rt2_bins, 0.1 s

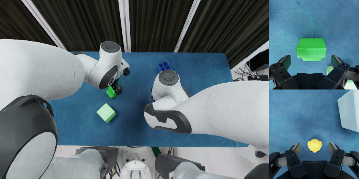R 350 -66 50, 0 -2 -100, -87 -49 1, 62. L 402 196 75, -12 12 -99, -69 -73 -1, 85. Camera 121 26 826, 36 5 -93, 12 -99 -1

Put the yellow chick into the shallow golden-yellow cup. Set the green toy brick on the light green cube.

0 128 128 125 128 128 128 69 128 128 125 128 128 128 0
